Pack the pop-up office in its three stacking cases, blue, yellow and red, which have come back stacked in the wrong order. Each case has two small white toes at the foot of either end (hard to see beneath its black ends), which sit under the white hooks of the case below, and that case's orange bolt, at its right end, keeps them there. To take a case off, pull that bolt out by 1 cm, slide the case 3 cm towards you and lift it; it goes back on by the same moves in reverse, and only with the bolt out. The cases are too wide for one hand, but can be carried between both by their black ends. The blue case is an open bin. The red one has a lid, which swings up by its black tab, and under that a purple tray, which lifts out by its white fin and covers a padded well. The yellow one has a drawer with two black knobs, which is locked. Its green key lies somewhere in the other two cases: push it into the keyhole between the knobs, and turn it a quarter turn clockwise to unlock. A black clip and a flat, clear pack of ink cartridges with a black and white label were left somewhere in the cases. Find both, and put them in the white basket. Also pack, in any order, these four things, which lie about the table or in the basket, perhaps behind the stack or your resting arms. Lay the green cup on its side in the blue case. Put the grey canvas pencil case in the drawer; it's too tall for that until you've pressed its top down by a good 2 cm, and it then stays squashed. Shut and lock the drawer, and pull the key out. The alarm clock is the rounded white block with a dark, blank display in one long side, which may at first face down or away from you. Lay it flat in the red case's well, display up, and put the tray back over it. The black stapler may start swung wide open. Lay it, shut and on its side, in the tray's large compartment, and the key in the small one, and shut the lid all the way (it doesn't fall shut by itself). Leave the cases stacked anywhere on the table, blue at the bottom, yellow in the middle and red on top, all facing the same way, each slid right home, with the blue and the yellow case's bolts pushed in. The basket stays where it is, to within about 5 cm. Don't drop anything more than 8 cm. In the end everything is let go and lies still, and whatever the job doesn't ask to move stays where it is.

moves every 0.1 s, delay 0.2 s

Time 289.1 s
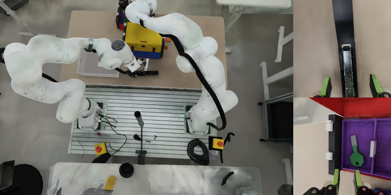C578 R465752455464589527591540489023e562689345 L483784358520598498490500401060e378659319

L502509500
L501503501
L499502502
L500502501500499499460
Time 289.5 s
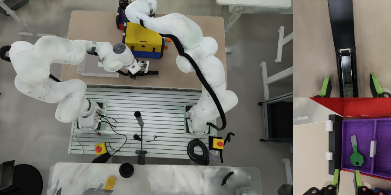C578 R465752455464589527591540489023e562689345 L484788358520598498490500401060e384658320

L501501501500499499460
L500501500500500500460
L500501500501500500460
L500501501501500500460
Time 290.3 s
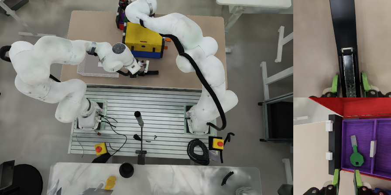C578 R465752455464589527591540489023e562689345 L484789358521598498490500400033e384658320

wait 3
L499499500
L499497500
L499491500
L500484500
L501470500
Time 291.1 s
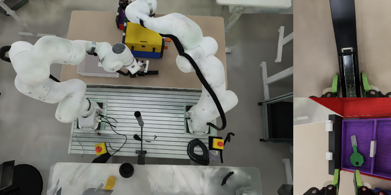C578 R465752455464589527591540489023e562689345 L483788358521598498490500400033e382658319

L501460501
L500472500
L499490500
L501503499
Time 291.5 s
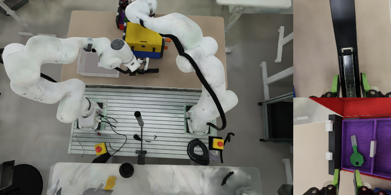C578 R465752455464589527591540489023e562689345 L484776359521598498490500400033e375659319

L503499500
L502497501
hold
hold
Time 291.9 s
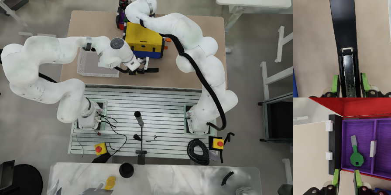C578 R465752455464589527591540489023e563688344 L484777358521598498490500400033e373660318

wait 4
R508498498
R515496495499500499500
R526492489499500497500
R531489485500500497500
R533490485500501497500
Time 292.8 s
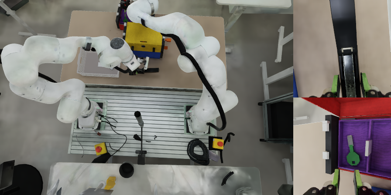C578 R470750454465590527591539489023e566684342 L484776358521598498490500400033e373660318

R534492486500501497500 L500495501
R533492487500501497500 L500491502
R534491485500501497500 L500488503
R524493489 L500492502
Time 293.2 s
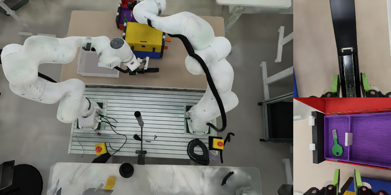C578 R481746449469591527593535488023e571675336 L484776358522598498490500400033e372660318

R523494490500500498500 L501485503
R526494490500500497500 L502475505
R536491486500501497500 L501467508
R526492488 L500479505
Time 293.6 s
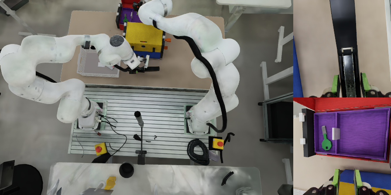C578 R491743444472592527594532488023e576668330 L485770359522598498490500400033e370661318

R523494489499501498500 L501480503
R527494490499501497500 L503473504
R536490487500501496500 L503463508
R525491488 L500476506
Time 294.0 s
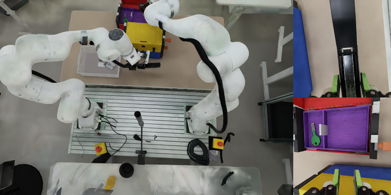C578 R503740439476593526595529486023e581663322 L486758362522598498490500400033e366662318

R523495489500501498500 L501481505
R527495490499501497500 L503477507
R537490486500501496500 L503467511
R525491488 L501478507
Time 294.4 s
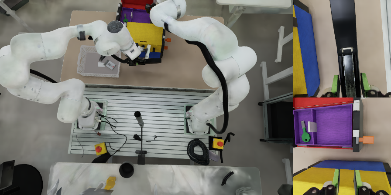C578 R512737435479594527595526485023e585659316 L486750364522598498491500400033e365662318

R523495489500500498500 L502484509
R528495490499501498500 L503484514500500500490
R537490487500501497500 L504477521
R524491487 L503485513
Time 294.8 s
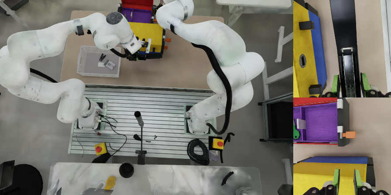C578 R525733430483595527596522484023e589656307 L487739370522598498491500400033e366662318

R522495488500501498500 L504491516
R528495490499501497500 L504492522
R537489487499501496500 L504487531
R524491488 L504490518500500501490
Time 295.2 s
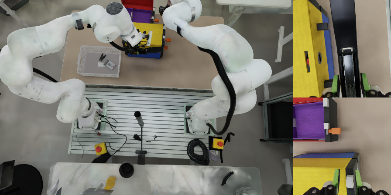C578 R533730426485595527597519484023e593655301 L488735376522598499491500400033e369661319

R522495489500501498500 L504494520
R528496489500501497500 L504495527
R537490486500501497500 L504492537
R524491488 L504494522
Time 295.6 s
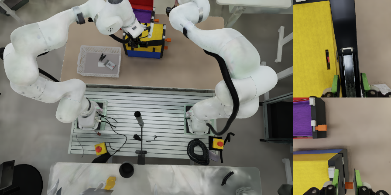C578 R544726421489596526597516483023e596654294 L489731385521598499492501400033e375660320

R522495490500501498500 L505495520
R527495490500501497500 L504495527
R537490486500501496500 L504492537
R525492488 L504494522
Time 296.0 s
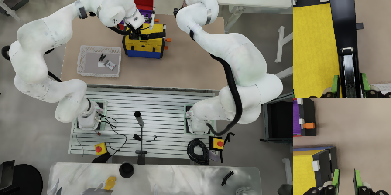C578 R556723417493596526598512482023e599654286 L491729398521598499492501400033e385658321

R522495489499501498500 L505496519500500500490
R527495489499501497500 L503500521499499500490
R523493491 L502497520
R522493489 L505491514501501500490e512502506
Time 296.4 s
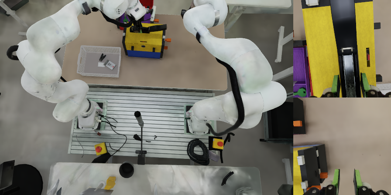C578 R567719412497597526598508481023e601654280 L492728408521598498493499400033e396657321

R511500494 L504497511e485507524
R512499495500500499500 L498502513
R516495492500500498500 L500507508
R529492488500501497500 L504508504
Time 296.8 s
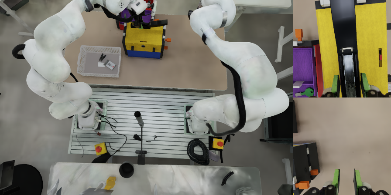C578 R572717409498597526598507481023e602655276 L493727413522598498492499400033e401658323

R538489485500502497500 L503515505
R523494488 L500511507
R521496490499500497500 L501509504
R527494489500500497500 L502510500
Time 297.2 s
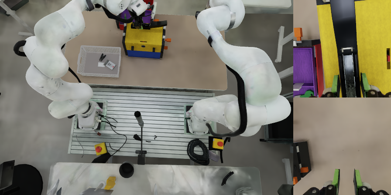C578 R583713404502597526598504480023e603656270 L493733415522598497492499400033e398660328

R537489485500501497500 L502516500
R523493488 L501511502
R508501495 L501507502
R500504501 L501506501
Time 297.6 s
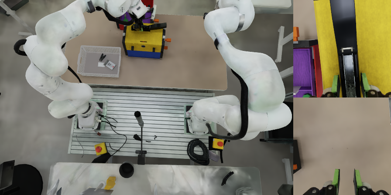C578 R593710400505596526598500479023e604657266 L493738415521598498492499400033e398660329

L502505501
L502501501e497502504
hold
hold
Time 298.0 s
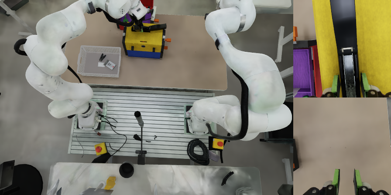C578 R593710400505597525598500480023e604657265 L493740415521598498492500400033e397661330

L501500500501500500517
L501500500501500500517
L500500500501500500517
L499499500500500501511
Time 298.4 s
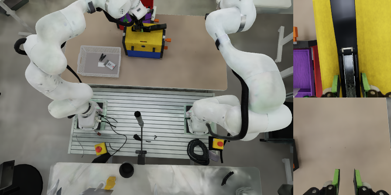C578 R594710400505597525598500479023e604657265 L494740415522598498492500400039e397661331

L499490501
L500482500
L500477500
L499480499
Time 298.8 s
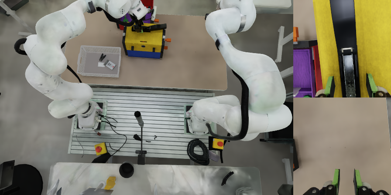C578 R594710400505597525598500479023e605657265 L494738415521598499492500400050e397661330

L500484499
L499487499
L500489499
L500491499e497501501
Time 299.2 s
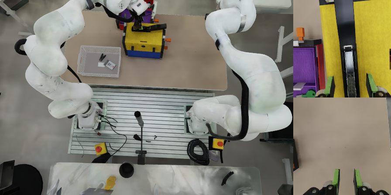C578 R594710400505597525598500479023e605657265 L494730415521598499493500400050e397660329

L500492499e496501502
L499492500
L499492500
L500493500
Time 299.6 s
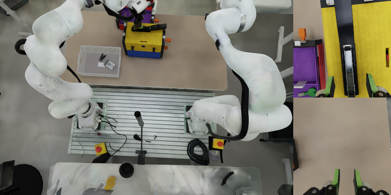C578 R594710400505597525598500479023e605657265 L494727415521598499492500400050e397660329

L500496500
hold
hold
hold
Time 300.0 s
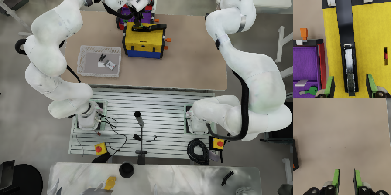C578 R594710400505597525598500479023e605657265 L493725415521598499492500400050e397660329

L500500500500500497500
L500500500500500495500
L499502500500500490500
L498503499500500486500
L497503499500500483500
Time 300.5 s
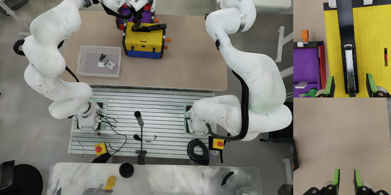C578 R594711400505597525598500479023e605657265 L494725415526597498492500400050e395660328

L497503499499500482500
L500502498499500481505
L499503499500500482505
L499503498500500482506
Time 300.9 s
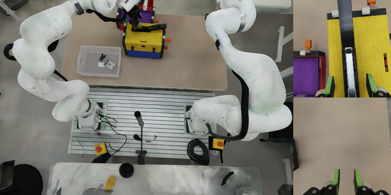C578 R594711400505597525598500479023e605657265 L493725416551586496493500400051e381661328

L499502498500501482500e458521512
L498502499500501482500e457525514
L497502500500500482500
L498502500500499482500
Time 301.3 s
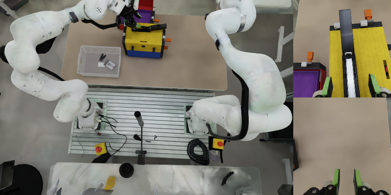C578 R594711400505597525598500479023e605657265 L492726415569572495493500400057e367668332

L498501499499500482500
L499502499500500489500
L499501500500500497500
L502499500
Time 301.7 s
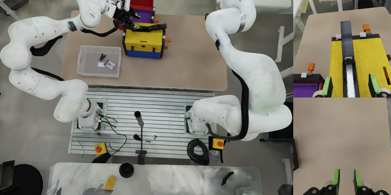C578 R594711400505597525598500479023e605657265 L491727415585552493493499400057e353679337

hold
hold
hold
hold
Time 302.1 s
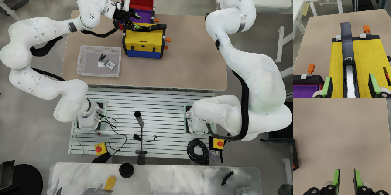C578 R594711400505597525598500479023e605657265 L491727415585553494493500400057e352680338

hold
L500504500
L501508499501499500500
L503515500
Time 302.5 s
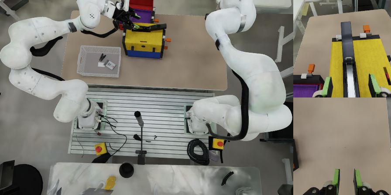C578 R594711400505597525598500479023e605657265 L491727415585553494493500400057e352680338

L505517500
L505514501
L504510502
L503509501
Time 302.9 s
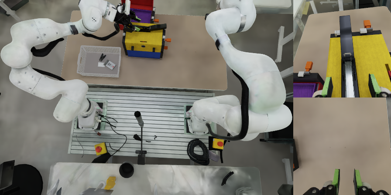C578 R594711400505597525598500479023e605657265 L493733415585553495494500400057e352681339

L503509501
L503508501
L503507501
L502506501
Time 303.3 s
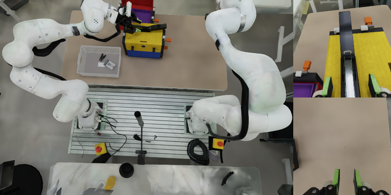C578 R594711400505597525598500479023e605657265 L494736415585553495494500400057e353681341

L502505501
L501504501
L501503501
L501502501
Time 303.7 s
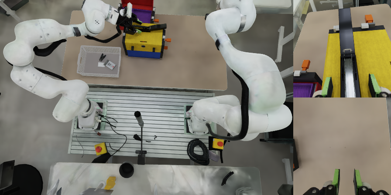C578 R594711400505597525598500479023e605657265 L494738415585553495494500400057e353682342

L501502501500499500460
L501501501500499500460
L501501501500499500460
L501500501500500500460
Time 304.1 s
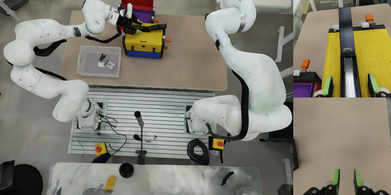C578 R594711400505597525598500479023e605657265 L494739415585553495494500400046e353682342

L501500501500500500463
L501500500500500500467
L500500500500500500467
L500500500500500500467
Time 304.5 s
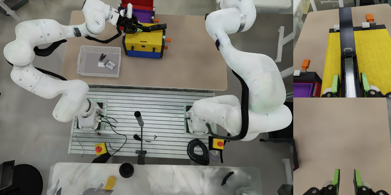C578 R594711400505597525598500479023e605657265 L494739415585553495494500400033e353682342

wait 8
R496500500499502501500 L500501500
R493500501498504502500 L500502500
R484499503495509506500 L500504500
R479499505493513508500 L500506500
R475499506492514509507 L500506500
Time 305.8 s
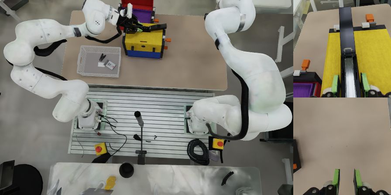C578 R592711399504597523597502474023e604657266 L494739415585553495494500400033e353682342

R475499506492514509507 L500506500
R475499505492515510508 L500506500
R475499505492515509500 L500506500
R474500505492514509505 L500506500
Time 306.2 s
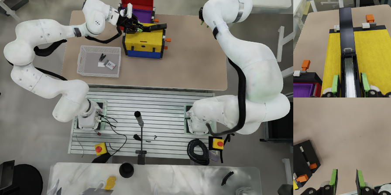C578 R582711402495599513588511454030e602655275 L494739415585552495494500400033e353683343

R474500505492514509500 L500506500
R475499506492515510505 L499506500
R475499506492515510500 L499506500
R474499505492515510505 L499506500
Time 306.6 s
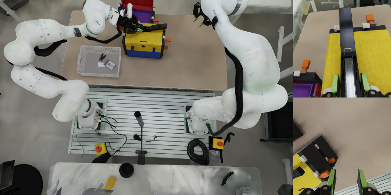C578 R572711404483598505574516434036e601654283 L495739415585552495494500400033e353683343

R474499505493515509500 L499506499
R474499505493514509505 L499506499
R474499506493514510500 L499506499
R475500507492515510505 L499506499
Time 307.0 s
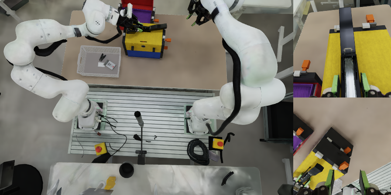C578 R561711405470595500555517418041e600653288 L495739415585552495494500400033e353683343

R475500507492515510500 L499506499
R474499506493515510505 L499506499
R474500507493515510500 L499506499
R474501506493515509505 L499506500
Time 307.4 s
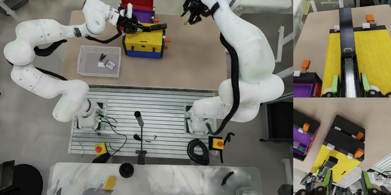C578 R549710408454589498530513405047e599654291 L495739415585552495494500400033e353683343

R474501506493515510500 L499506499
R474500506493515510505 L499506499
R475501506493515510500 L499506499
R478508505495511507500 L499506500
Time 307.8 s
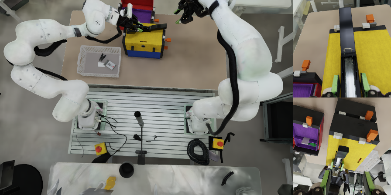C578 R539710411442581500507505400053e598654292 L495739415585552495494500400033e353683343

R482514504497507504500 L499506499
R489513503498504502500 L499506499
R493510503 L499506500
R496509501 L499506499
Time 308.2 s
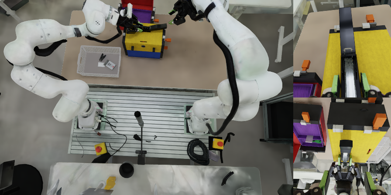C578 R532714412437577503495500400056e598654292 L495739415585552495494500400033e353683343

R496511501 L499506499
R496510502 L499506499
R497507502 L499506499
R497507502 L499506499
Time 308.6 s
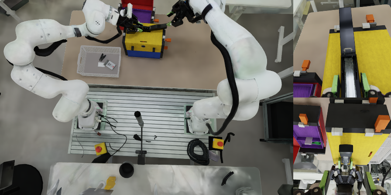C578 R530718412437577503494499400056e597654293 L495739415585552495494500400033e353683343

R496507502 L499506500
R496508502 L499506500
R498505502 L499506499
R499502502 L499506499
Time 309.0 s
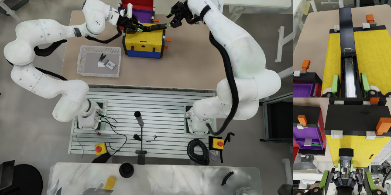C578 R529721412437577503495499400056e597654294 L495739415585552495494500400033e353683343

L499506500
L499506500
L499506500
L499506499
L499506499
L499506499
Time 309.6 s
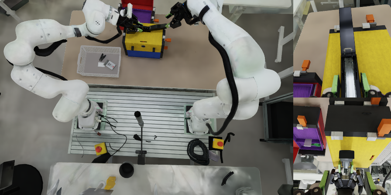C578 R529721412436577503494500400056e597654294 L495739415585552495494500400033e353683343

L499506499
L499506499
L499506499
R499503500 L499506499
R499506500 L499506499
R496514500 L499506499
R494519500 L499506499
R492521500 L499506499
R492520500 L499506500
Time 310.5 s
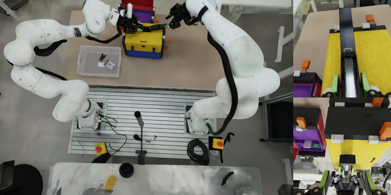C578 R527726413436577503494499400056e596654296 L495739415585552495494500400033e353683343

R495513500 L499506500
R497508500 L499506499
L499506499
L499506499
